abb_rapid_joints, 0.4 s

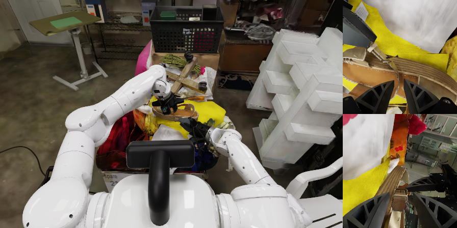R joints -74 -52 63 -92 -70 -29 0, 536 -67 460, 61 77 -15, -15 30 94, 33. L joints 6 -78 -12 -58 31 -44 -66, 594 -19 474, 29 -24 -93, 7 97 -23, 24. Camera -162 -18 1173, 72 0 -69, 1 -100 0
T_ROB_R: MoveAbsJ [-74.2,-52.3,63.4,-92.3,-70.3,-29.2,-0.4], vmax, fine, tool0;
T_ROB_R: g_MoveTo 33.4;
T_ROB_L: MoveAbsJ [6.3,-78.5,-12.2,-58.3,31.3,-44.3,-66.5], vmax, fine, tool0;
T_ROB_L: g_MoveTo 24.1;

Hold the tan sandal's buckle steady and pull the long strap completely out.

T_ROB_R: MoveAbsJ [-72.7,-53.7,62.5,-90.7,-71.1,-29.2,-0.2], vmax, fine, tool0;
T_ROB_R: g_MoveTo 17.7;
T_ROB_L: MoveAbsJ [5.3,-79.1,-8.6,-56.6,30.7,-43.9,-63.4], vmax, fine, tool0;
T_ROB_L: g_MoveTo 0.0;
